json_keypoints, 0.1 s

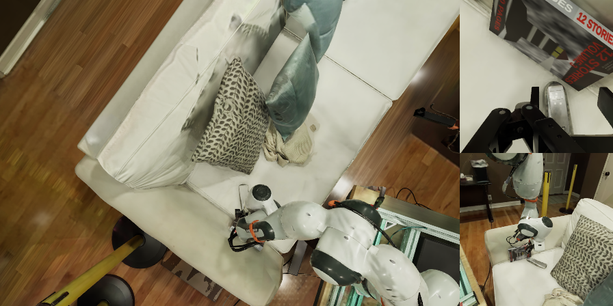R 467 -21 246, -4 42 -91, 95 30 9, 62. Camera 612 -204 1658, 2 -5 -100, -95 -32 0
{"arm": {"points": [471.8, -71.1, 354.7, 427.5, -33.4, 242.0, 505.7, -9.1, 249.4]}}

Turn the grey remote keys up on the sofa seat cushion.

{"arm": {"points": [479.1, -46.6, 356.2, 431.8, -40.6, 238.5, 508.9, -10.1, 238.3]}}
